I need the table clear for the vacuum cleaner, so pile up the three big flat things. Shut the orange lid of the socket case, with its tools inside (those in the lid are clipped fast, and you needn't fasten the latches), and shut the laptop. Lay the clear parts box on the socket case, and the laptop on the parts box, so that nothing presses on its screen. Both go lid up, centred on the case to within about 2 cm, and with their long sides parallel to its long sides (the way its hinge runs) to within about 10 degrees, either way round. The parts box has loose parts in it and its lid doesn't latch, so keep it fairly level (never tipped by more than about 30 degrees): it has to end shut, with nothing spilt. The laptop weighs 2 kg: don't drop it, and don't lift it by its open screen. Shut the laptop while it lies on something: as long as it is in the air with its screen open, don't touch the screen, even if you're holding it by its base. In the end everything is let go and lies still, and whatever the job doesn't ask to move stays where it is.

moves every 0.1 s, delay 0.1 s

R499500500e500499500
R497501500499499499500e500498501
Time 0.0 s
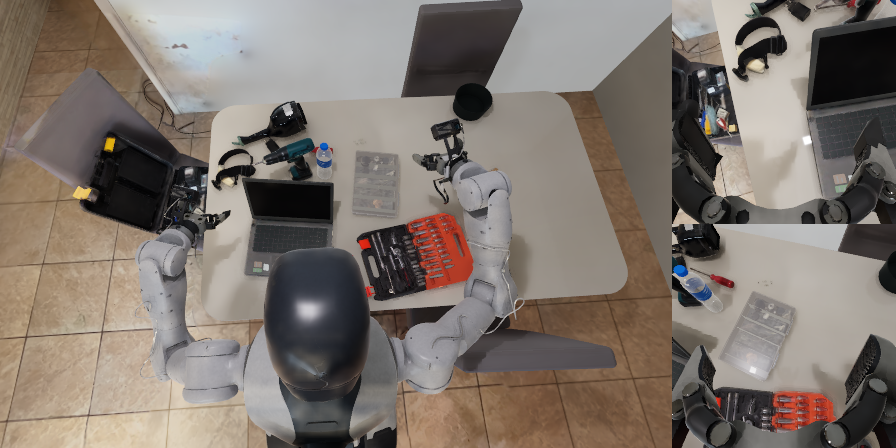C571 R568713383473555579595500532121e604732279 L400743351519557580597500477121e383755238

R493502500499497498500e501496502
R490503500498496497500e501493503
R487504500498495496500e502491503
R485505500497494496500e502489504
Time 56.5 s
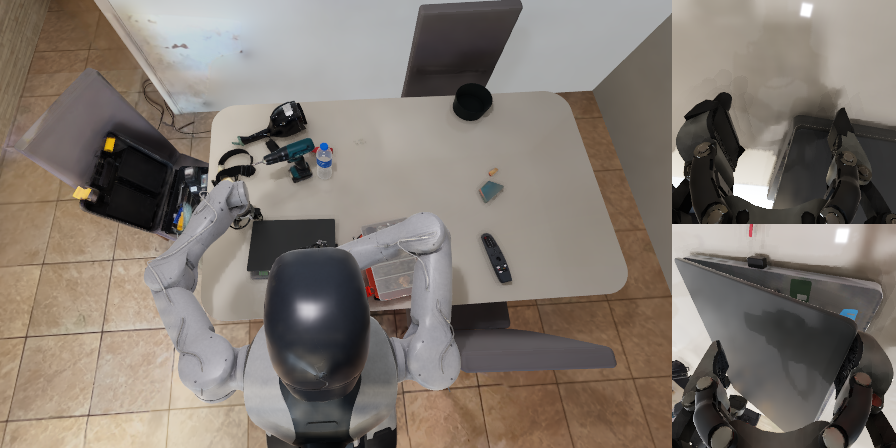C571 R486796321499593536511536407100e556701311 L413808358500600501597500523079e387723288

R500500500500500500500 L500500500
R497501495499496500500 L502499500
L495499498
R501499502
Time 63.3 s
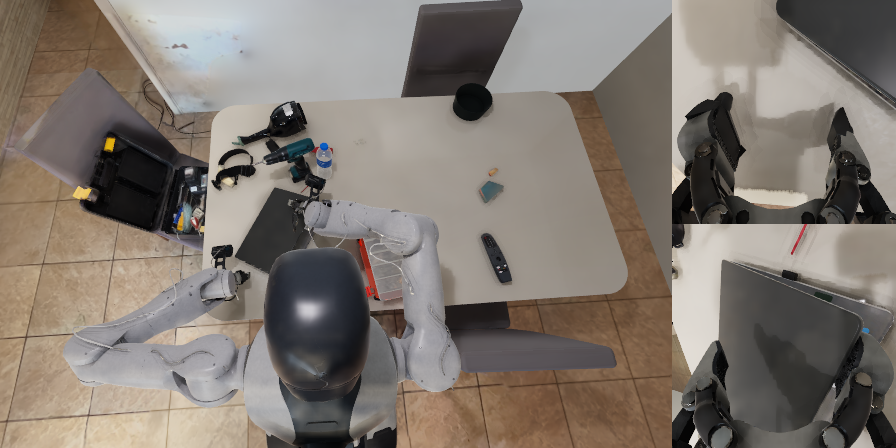C571 R463793370462579549587548490100e543694310 L407808305496596528599500515077e358708242

R478498501503491501500 L510500489502501500500
R477498501503491502500 L511501489502501500500
R478498500502492502500 L511501489
R480498500502492502500 L510501490501500500500
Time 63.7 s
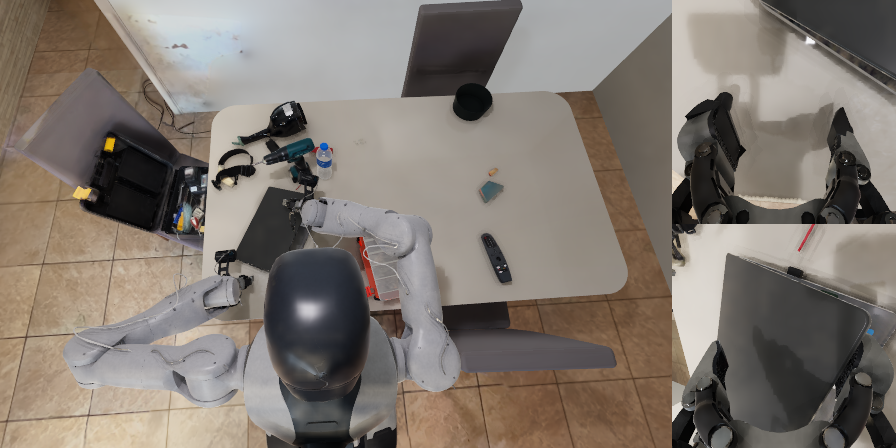C571 R458793371457577547588548501100e539695310 L411808301495595532599500514077e358708241

R480498499503493502500 L511500493502501500500
R484499499502494502500 L509501494
R486499498501495502500 L507501495
R495499501501497502500 L497502498
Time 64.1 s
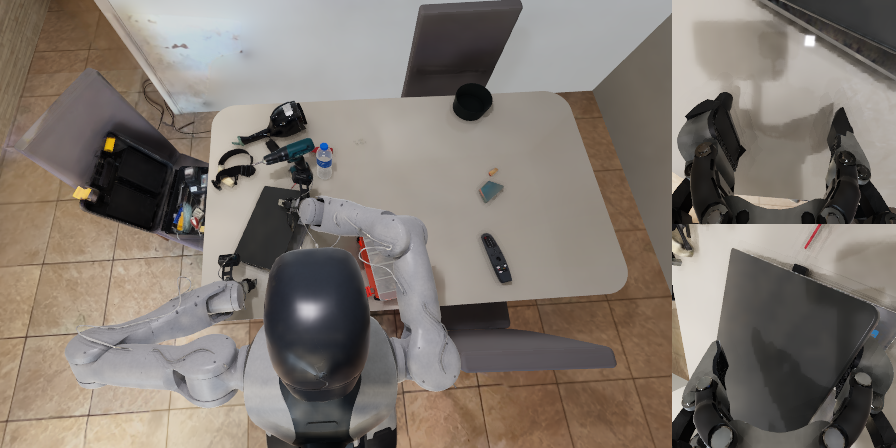C571 R455793372454576546587548508100e538696310 L413808299495594534599500514077e358708241

R502499503 L490502499
R504499504 L488502499
R506498504 L491498499
R505496502 L494495499
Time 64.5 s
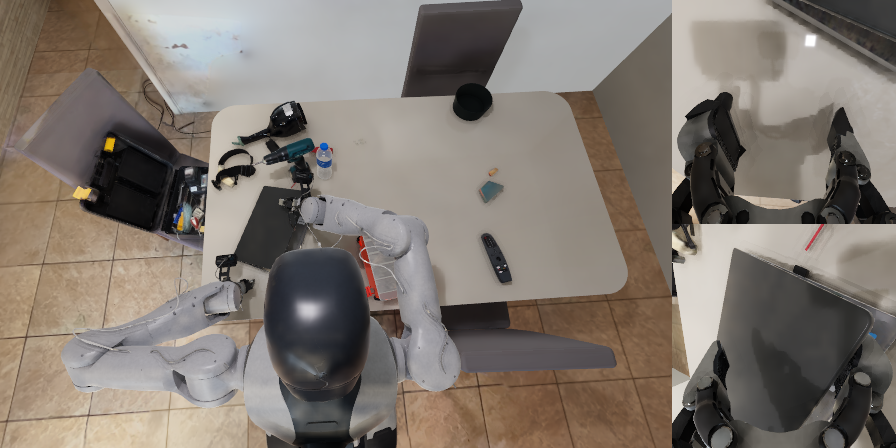C571 R456792373452575545586550510099e538696310 L410808299495594533599500514077e358706239

R504496501 L495493500
R503496501 L497493501
R503497501 L497494502
R503497501 L497494502
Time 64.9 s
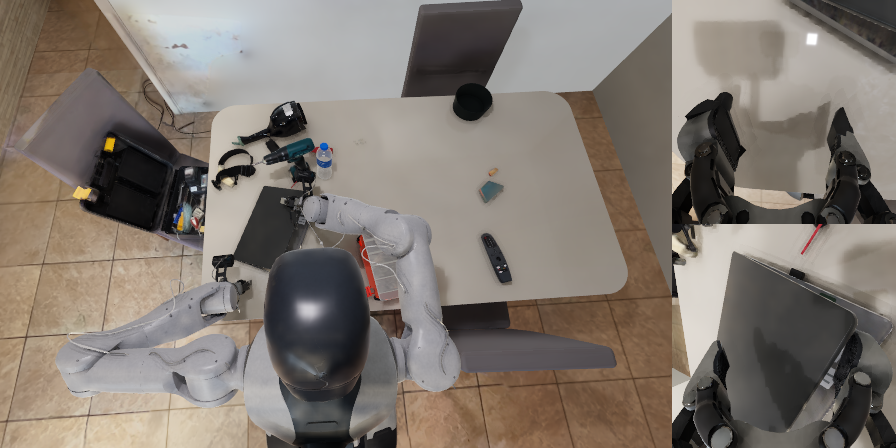C571 R457791374452575545586550510099e540695310 L408806298495594533599500514077e358704237

R504497500 L497494502
R503497500 L498495501
R501498501 L499497502
L500498502
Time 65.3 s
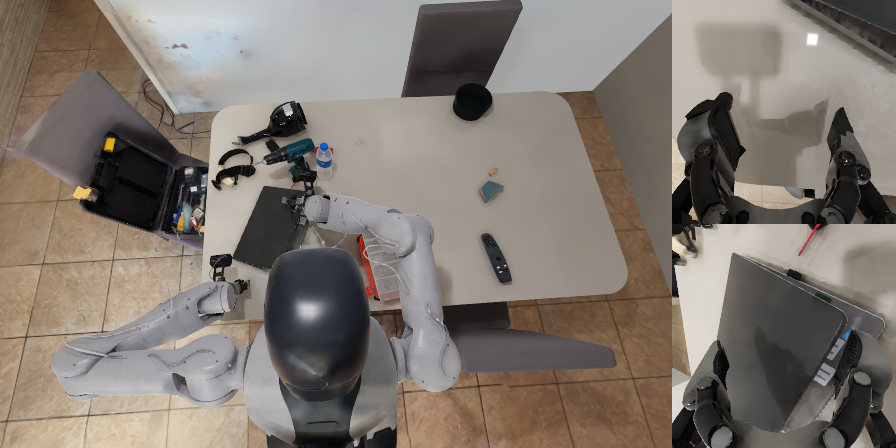C571 R458790374452575545586550510099e541694310 L407804298495594533599500514077e357703236

L501499502
hold
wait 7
R504498498499505499495 L492498506500504492493
R509496497499510498495 L484496512500507485493
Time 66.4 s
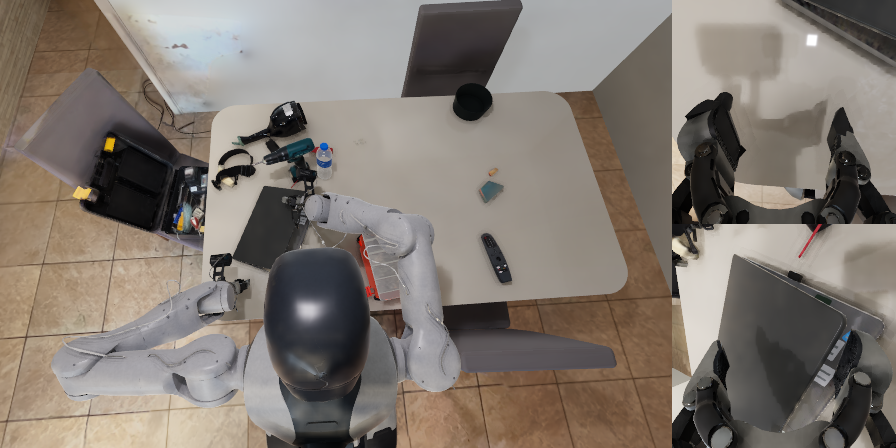C571 R459790374454575547587549507098e541693310 L410804299504594533599493508076e358701234

R509496498500512498483 L467494516500505485488
R508498502500512498485 L470495517499506484491
R507500503499512498477 L473496520499506484488
R506501502499511498485 L478496522499506484492
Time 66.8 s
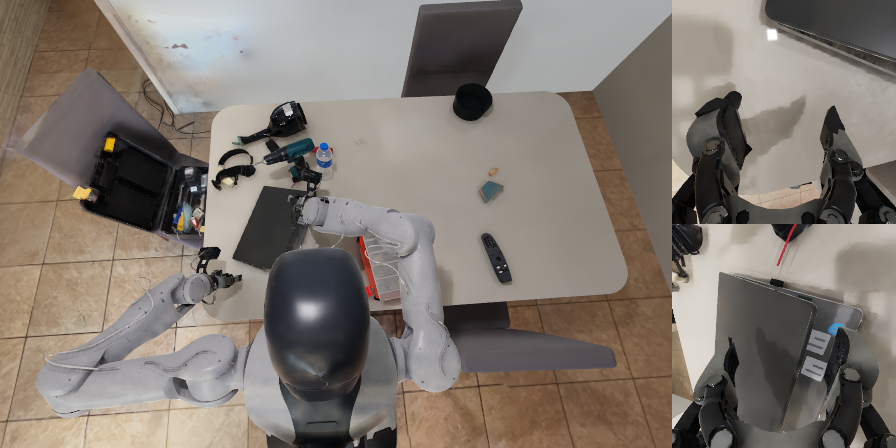C571 R463789375465577554588546492076e540693310 L401802305531590530595468498062e358696230

R506501502500511498477 L485497525499506484491
R507502502500512498484 L490498528499506484495
R506502501499512498477 L496499531500507483494
R506502501499512498485 L499500533500507483500
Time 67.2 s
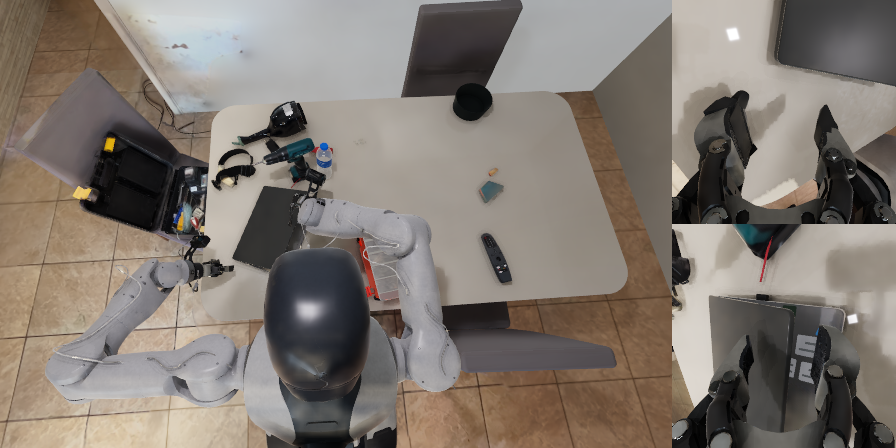C571 R467790376477578558587543476049e539694310 L398800315556580523583445488053e358703238

R502505501500507499491 L501501533499507483495
R500509499 L503501534499507483500
R501513498 L505503532499505486500
R503514498 L508504530499504488500
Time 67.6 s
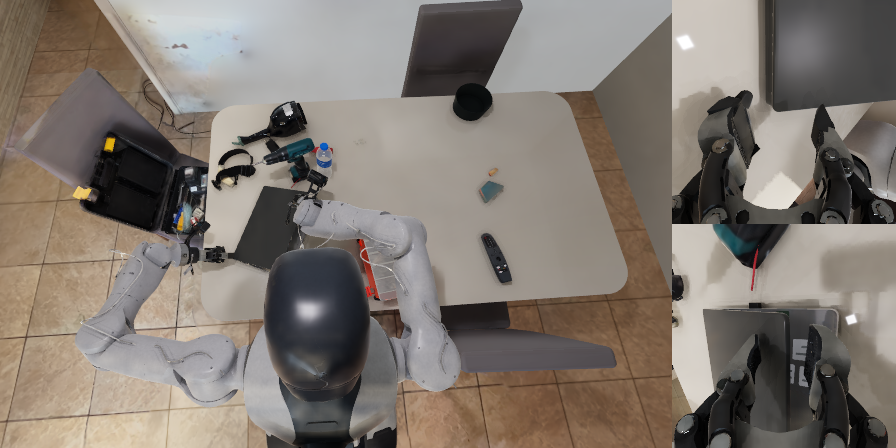C571 R468792376481578560586543471041e537696310 L401800327575564515566427481048e361715252

R503512498 L513506523500502493500e515526524
R503510498 L516509519e511519513
R498506500 L514507507
R494503501 L511503500
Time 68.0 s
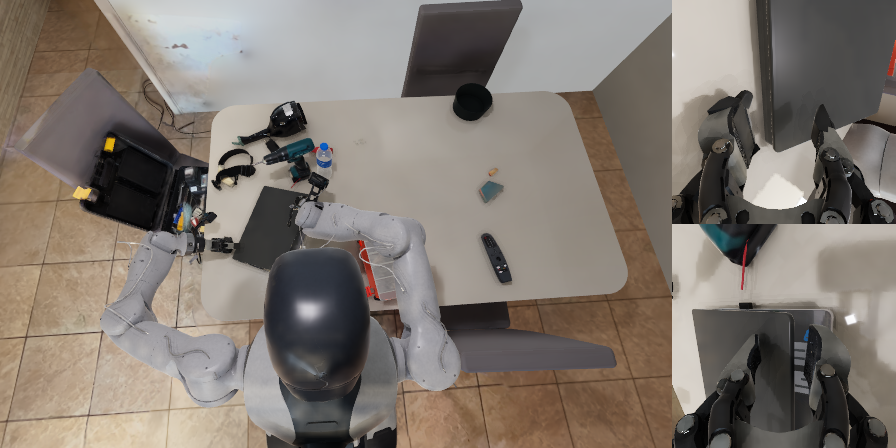C571 R468796376482578560586542471041e536699310 L406803334579559513561423479048e366723260

R491500500500500500507 L509501497
R490499499500500500507 L508501496
R491500497499500500505 L506501496
R493500497e500507500 L506501496
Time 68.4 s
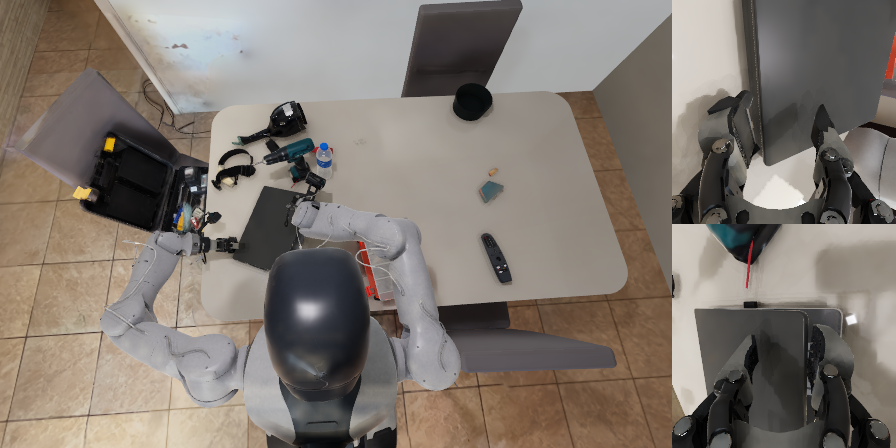C571 R465796376482578560586542471047e535700309 L409803334579560514561424479048e365723259

R495500497e503506501 L508500494
R495500497500499501500 L509500494
R495499498500497501500 L510500492499499499500
R495499498500496501500 L512500491499498499500
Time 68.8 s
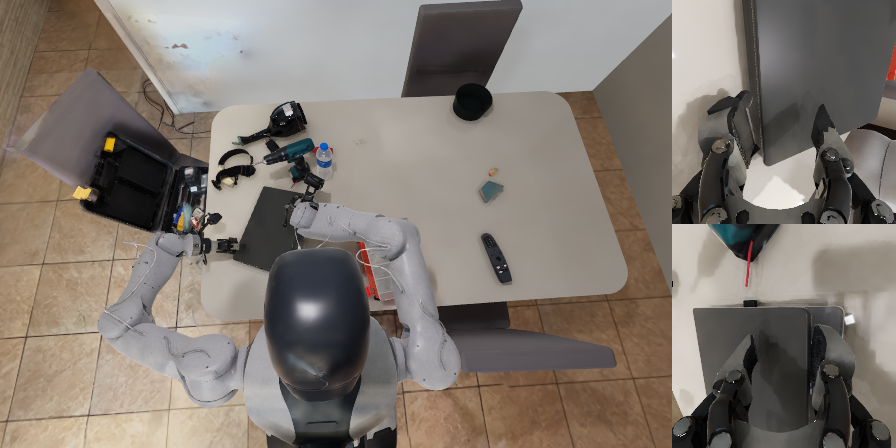C571 R465796376482578559587541472048e535701310 L410803333578561516563425481049e364722257

R495499498500495501500 L514499488499498498500
R495499498500495501500 L515499487499498498500
R496499498499495501500 L516499487498497498500
R496498498499495501500 L517499487498497499500
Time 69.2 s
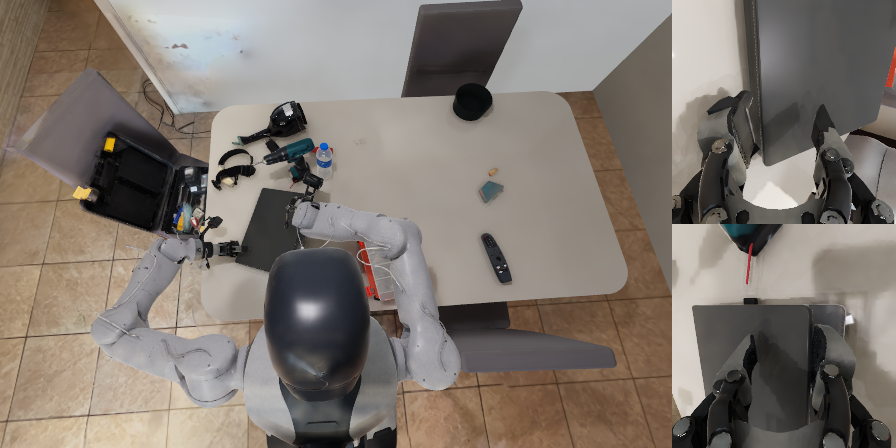C571 R464797376478579558588541478048e535700310 L412803330577561518563424483049e363720254

R500500500500500500500 L500500500500500500500
R500500500500500500500 L500500500500500500500
L497500508500496501500
hold
